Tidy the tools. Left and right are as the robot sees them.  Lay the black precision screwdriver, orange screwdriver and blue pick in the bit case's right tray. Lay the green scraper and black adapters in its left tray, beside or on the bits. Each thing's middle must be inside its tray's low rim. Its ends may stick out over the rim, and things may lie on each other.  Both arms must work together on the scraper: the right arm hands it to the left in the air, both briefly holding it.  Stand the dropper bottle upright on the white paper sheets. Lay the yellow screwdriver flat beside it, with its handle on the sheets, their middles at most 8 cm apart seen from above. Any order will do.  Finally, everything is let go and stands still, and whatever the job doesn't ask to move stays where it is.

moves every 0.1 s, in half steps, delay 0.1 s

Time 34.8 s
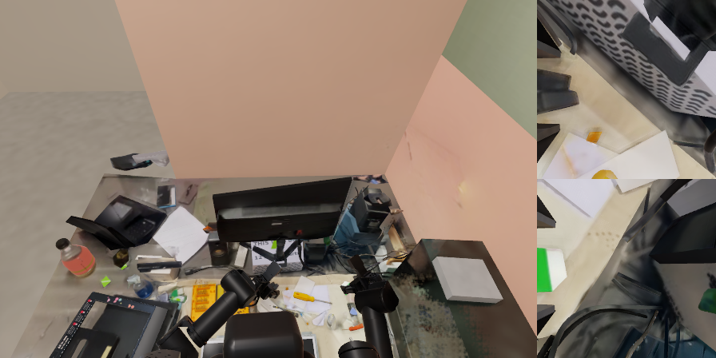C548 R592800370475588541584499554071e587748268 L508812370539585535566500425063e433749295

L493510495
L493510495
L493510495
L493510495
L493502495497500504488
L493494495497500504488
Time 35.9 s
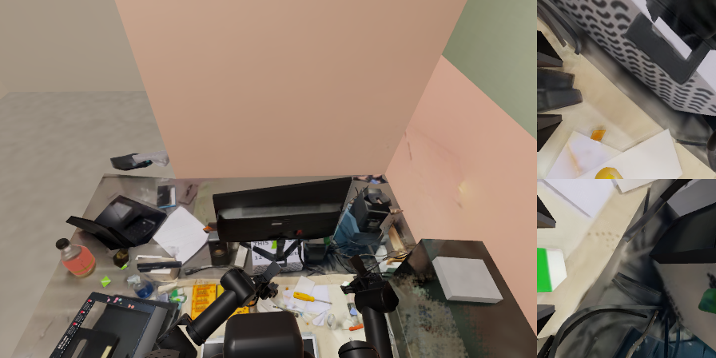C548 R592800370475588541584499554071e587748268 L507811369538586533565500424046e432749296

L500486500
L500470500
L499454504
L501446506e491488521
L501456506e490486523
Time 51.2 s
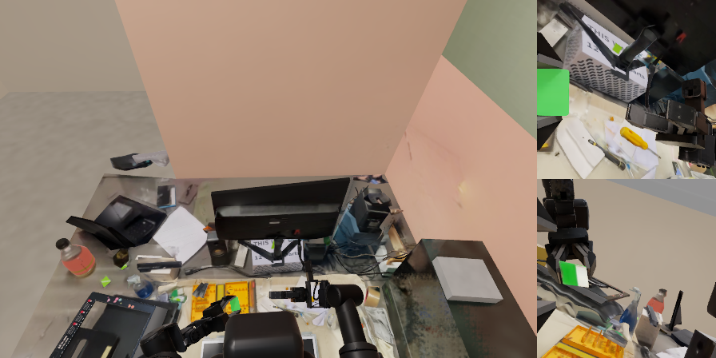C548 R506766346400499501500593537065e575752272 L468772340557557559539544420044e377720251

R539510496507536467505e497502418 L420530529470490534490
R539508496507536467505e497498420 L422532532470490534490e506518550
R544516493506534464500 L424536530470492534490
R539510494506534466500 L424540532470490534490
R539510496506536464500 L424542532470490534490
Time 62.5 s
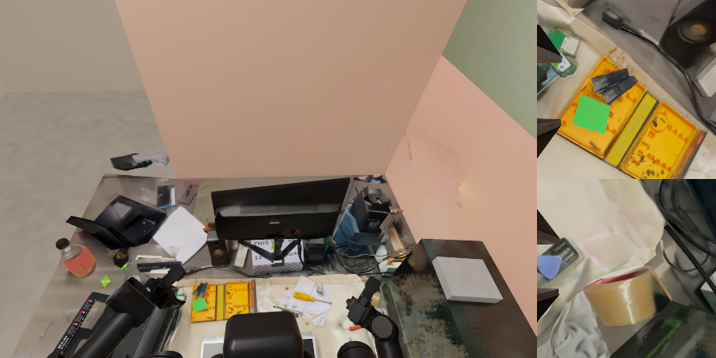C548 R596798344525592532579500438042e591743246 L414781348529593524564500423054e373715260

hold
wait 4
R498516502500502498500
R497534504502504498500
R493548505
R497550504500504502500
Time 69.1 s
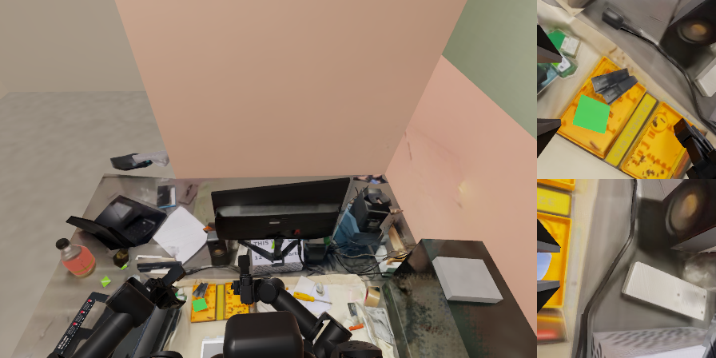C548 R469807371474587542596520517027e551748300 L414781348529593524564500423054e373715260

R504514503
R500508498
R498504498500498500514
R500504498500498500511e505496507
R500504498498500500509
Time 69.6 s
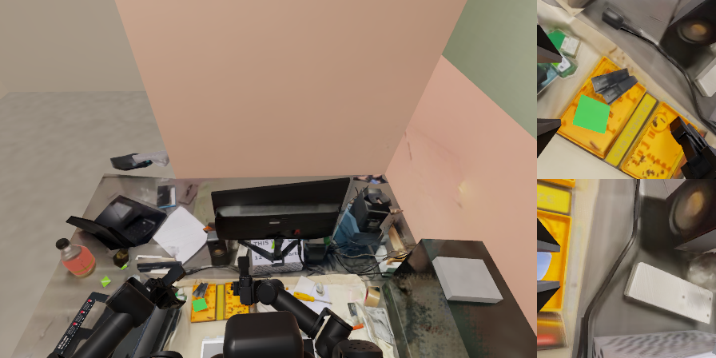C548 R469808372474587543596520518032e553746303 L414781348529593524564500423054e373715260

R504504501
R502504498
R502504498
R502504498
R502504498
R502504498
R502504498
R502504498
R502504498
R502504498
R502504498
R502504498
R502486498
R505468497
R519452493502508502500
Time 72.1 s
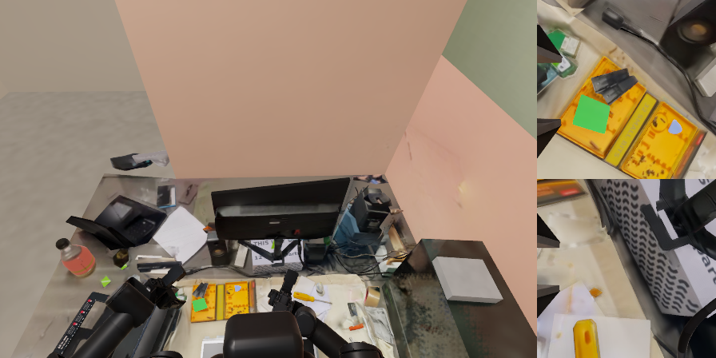C548 R520796355503586551589520460033e584749271 L414781348529593524564500423054e373715260

R615496454498540502500
R617498454496540501500
R614498458495540503500
R617500456493540503500
R617500456493540505500e514474427
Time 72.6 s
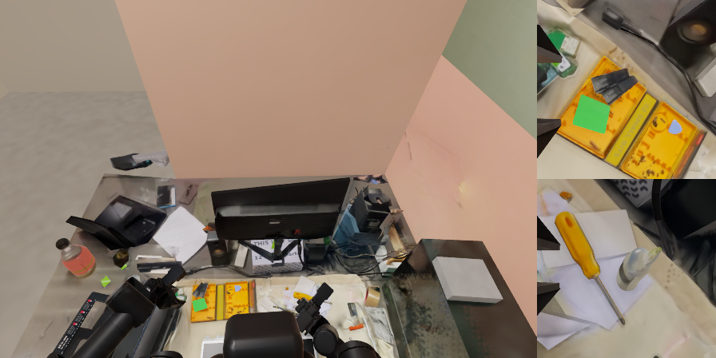C548 R550797344519588543568520430031e592744252 L414781348529593524564500423054e373715260

R619500457493540503500e508474428
R619500457493540503500
R616498458493540503500
R618498461495540503500
R603498464495534503500
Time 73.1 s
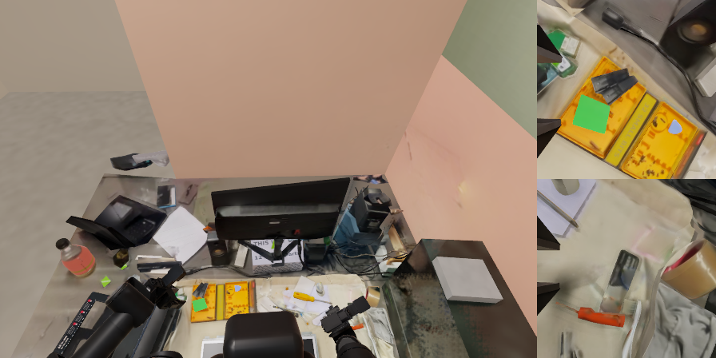C548 R580798332528592528538516409031e596737239 L414781348529593524564500423054e373715260

R590498470496530501500e501484470
R564498480498522500500e495492479
R541498486500514500500
R517498495500506500500
R504498501
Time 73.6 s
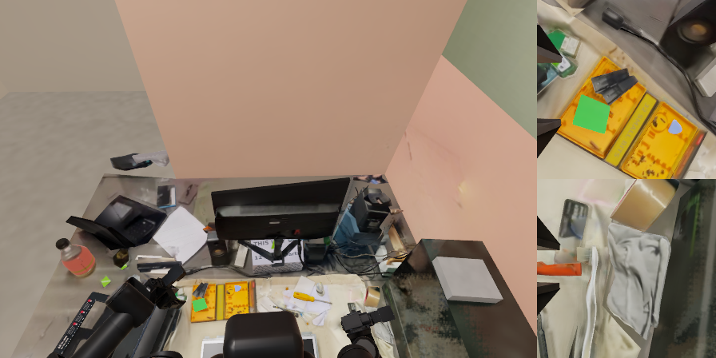C548 R595798327532593520522513403031e596734234 L414781348529593524564500423054e373715260

hold
R499498504
R499498504
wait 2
R503518507502502500500
R507540509502504500500
R505550507
R503548507500502500500
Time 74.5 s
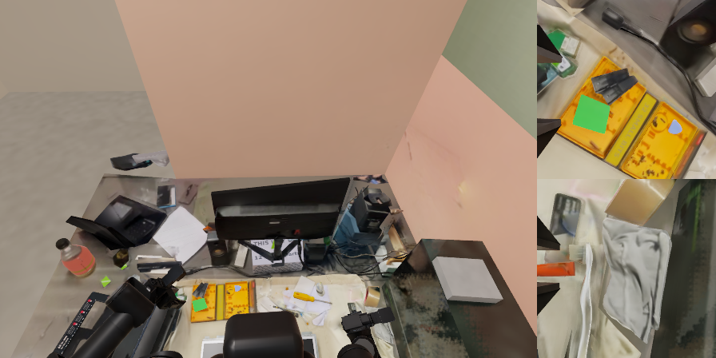C548 R596803328532592520520514403031e595735235 L414781348529593524564500423054e373715260

R503536505
R500524502
R500510502502500500469
R498502502502500500469
R498500500500500500481
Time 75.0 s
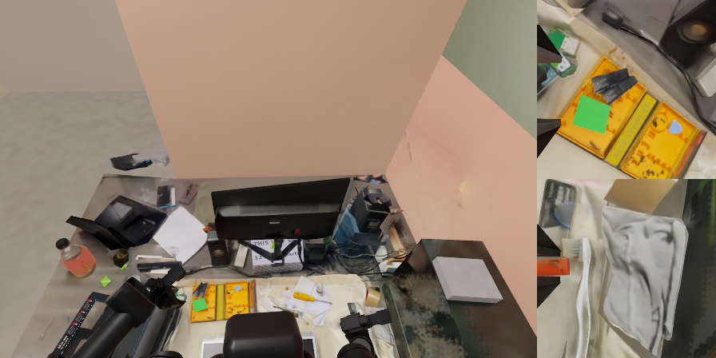C548 R597809329533592520520515403017e593737236 L414781348529593524564500423054e373715260

R498500500500500500483
R498500500500500500483
R498500500500500500483
R498486500
R498470500
R500454502
R502446502
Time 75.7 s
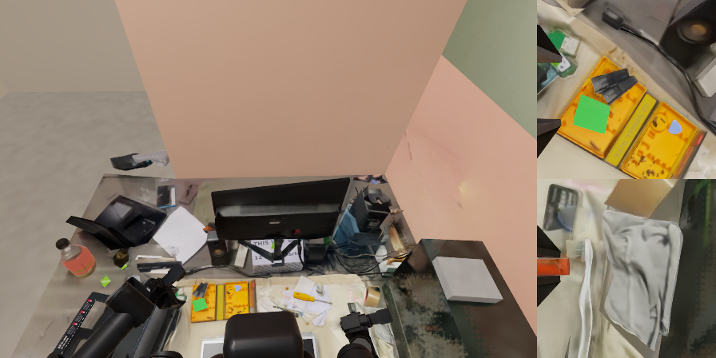C548 R596806329533592520519514403017e594737236 L414781348529593524564500423054e373715260

R502458502
R502472502
R500486500
R502494500
hold
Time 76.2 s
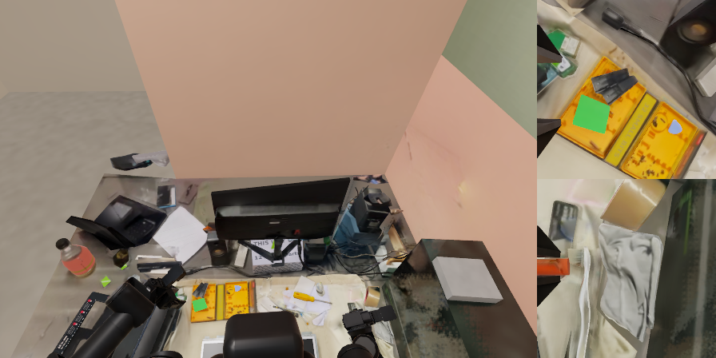C548 R597798329533592520519514403017e596735235 L414781348529593524564500423054e373715260

hold
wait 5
R470498511502492502490
R442498521503482505490
R412498530505474507490
R395496535505470509490
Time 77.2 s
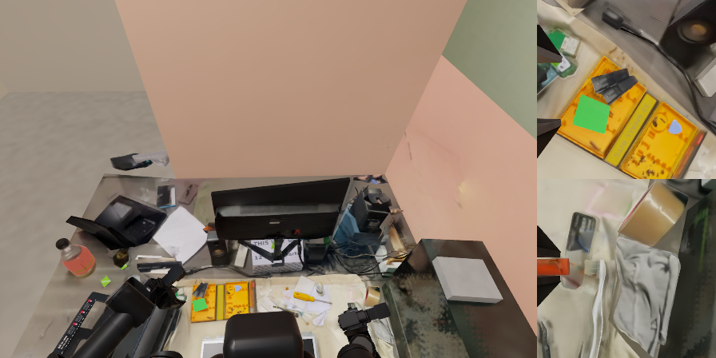C548 R587798332528593525529517406017e595737238 L414781348529593524564500423054e373715260

R382496541504466511490
R377496545507464509490
R375494544507464509490
R375496542504464511490
R377496543504466511490
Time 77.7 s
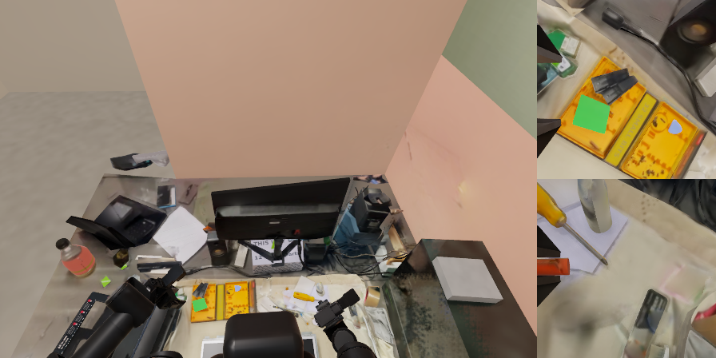C548 R556797343510593535556524421017e591743248 L414781348529593524564500423054e373715260

R377496543507466509490e461534552
R374498536505466507490
R375500530503468505490
R374500526504468501490
R371502519505468497490
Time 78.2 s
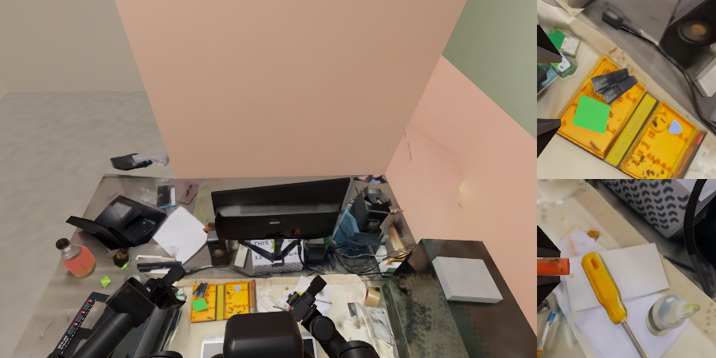C548 R525797351494592540576530442017e580750262 L414781348529593524564500423054e373715260

R370502515503470494490
R370502513501470494490
R370500513503470494490
R370502513503470492490
R378506512503470494490
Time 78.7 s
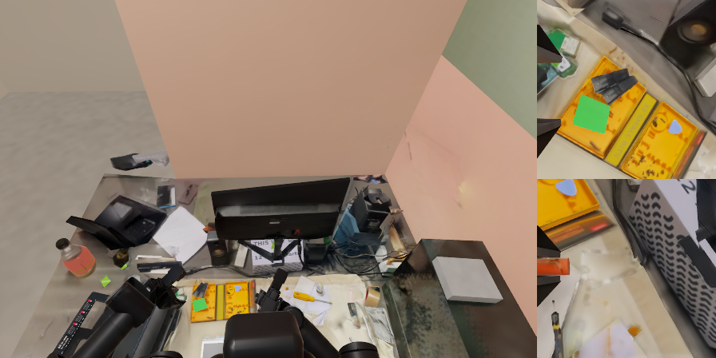C548 R492798354489591539590526466017e564754277 L414781348529593524564500423054e373715260

R389506512503472494490
R417516511503480494490
R436524508503486496490e472488548
R469534503500494498490e496490538
R489534504
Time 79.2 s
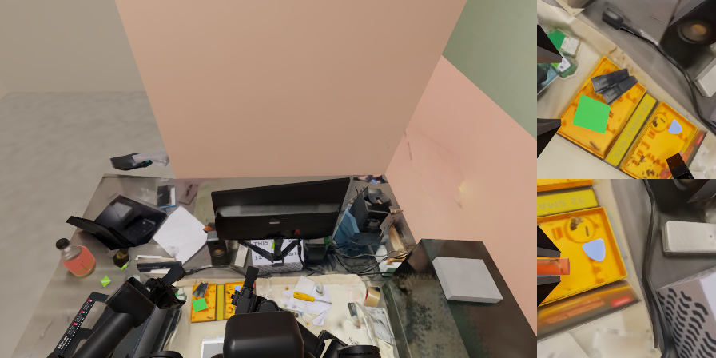C548 R472803356485591539595524481017e553753287 L414781348529593524564500423054e373715260

R502532500
R500524498
R500514500e509494518
R498510498e512492524
R501504504502498498514
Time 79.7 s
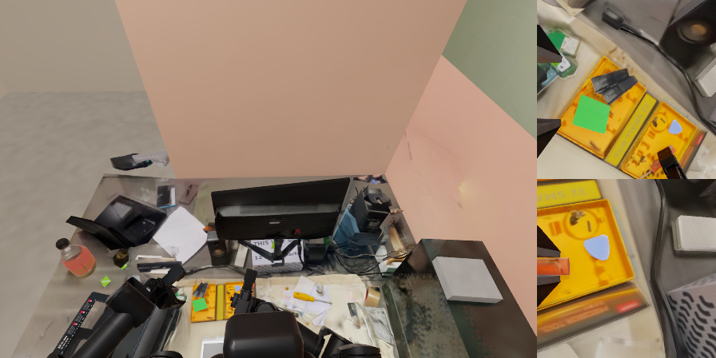C548 R473808356485591539595524480017e554752290 L414781348529593524564500423054e373715260

R500502502500498498511
R502500500500500498509
hold
hold
hold
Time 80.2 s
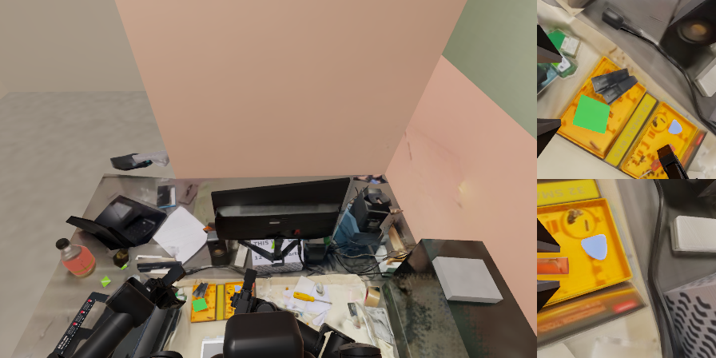C548 R473808356485591539595523481027e555751292 L414781348529593524564500423054e373715260

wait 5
R500482500
R502462500500498500500
R512452500500486498500
R524452502501480496500
R542466503503468494500e568474542
R553478499503458492500e581464548
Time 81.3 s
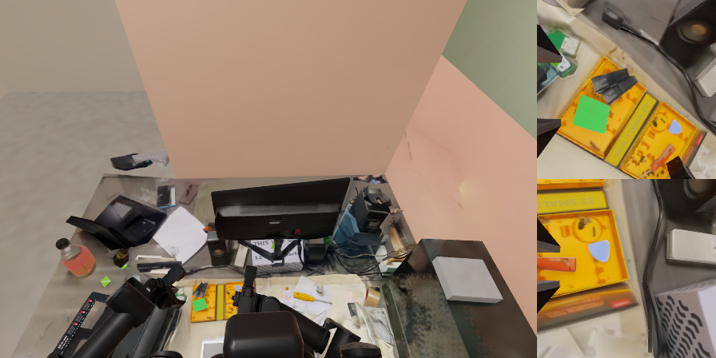C548 R476799354483592536597521493027e561749295 L414781348529593524564500423054e373715260

R567486501504454488500
R560488496504450490500
R563490496504450490500
R565492497502450490500
R563494496502450490500
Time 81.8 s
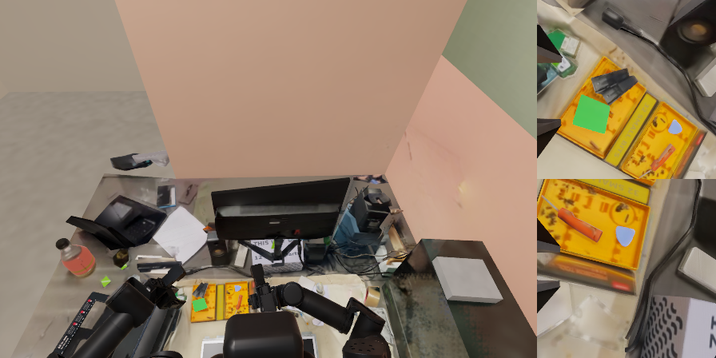C548 R491797351476593528592513536027e580739305 L414781348529593524564500423054e373715260

R563496496504450490500
R564500494504450490500
R566502493502452490500
R566502493502450490500
R564504492504450490500
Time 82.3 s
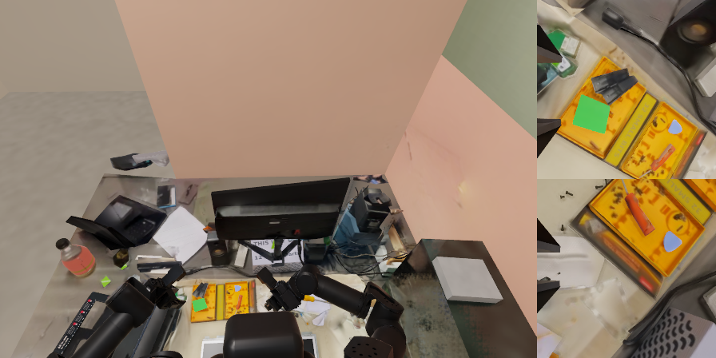C548 R508798348472595515562506578027e592726312 L414781348529593524564500423054e373715260

R558502491503456492500
R551502488501460492500
R537500494501472494500
R523500496501484496500
R511500498500492498500
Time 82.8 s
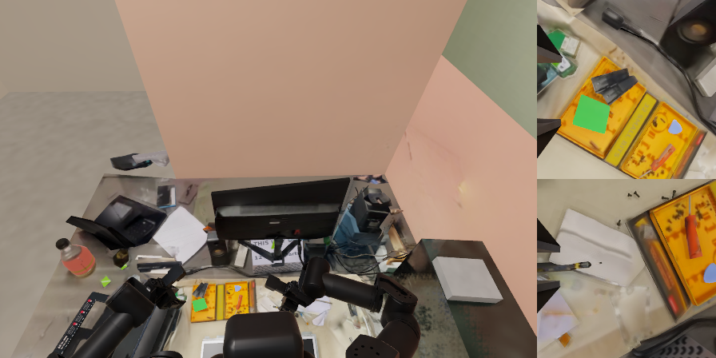C548 R519799346474596509536502593027e599717314 L414781348529593524564500423054e373715260

R504500499
hold
hold
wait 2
R494516501500500502500
R487534504501498504500
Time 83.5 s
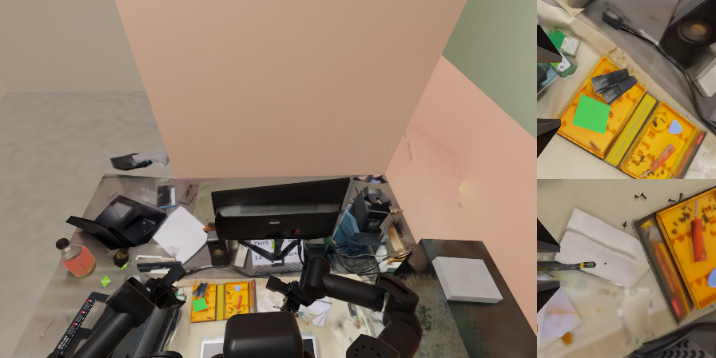C548 R519799347473596509535501594027e599716314 L414781348529593524564500423054e373715260

R486548500499498504500
R488552496499498504500
R492542497
R497530493
R496518497
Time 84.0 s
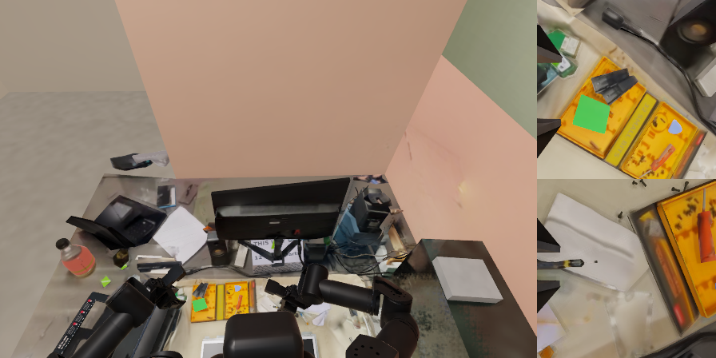C548 R517809348470595509534501594027e598719313 L414781348529593524564500423054e373715260

R498514498
R500510498
R500508498
R500506498
R501506496
